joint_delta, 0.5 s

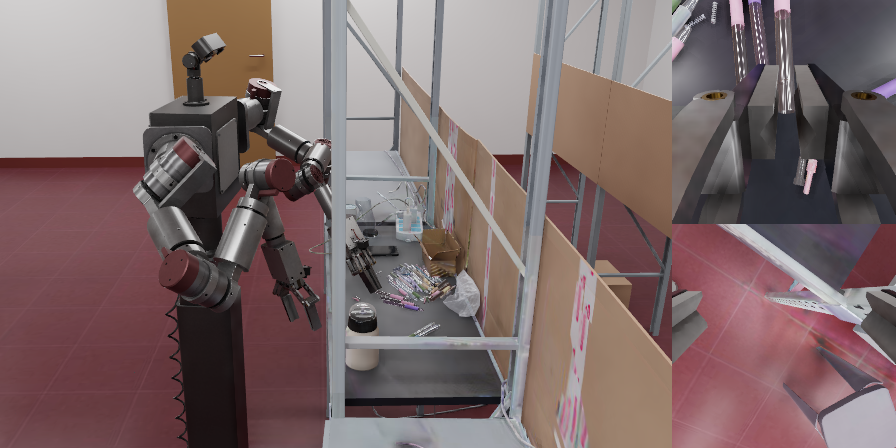R joints 135 -27 -88 -123 84 130 12, 313 -471 136, 30 -1 -95, 63 -75 21, 82. L joints 16 106 4 -64 -40 68 -76, 442 -74 51, 51 -30 -81, -50 -86 0, 9. Camera 519 -1775 855, -10 93 -34, 99 11 0

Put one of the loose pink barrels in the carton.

L492490488501493505527491
